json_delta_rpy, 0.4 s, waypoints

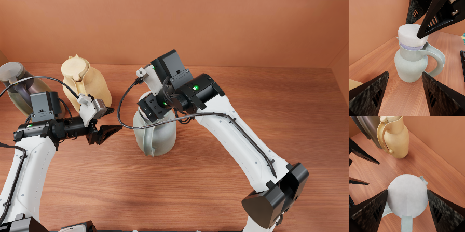R 371 60 281, 42 46 -78, 74 -67 0, 79. L 328 177 240, 45 -79 -42, -87 -50 0, 64. Camera 0 7 840, 50 -2 -87, 0 -100 2

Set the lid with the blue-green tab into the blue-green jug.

{"right": {"position": {"x": -2.0, "y": 2.5, "z": -7.6}, "rotation": {"roll": 1.5, "pitch": 0.7, "yaw": 1.1}, "grip": 0.58}, "left": {"position": {"x": 0.1, "y": 0.0, "z": 0.0}}}
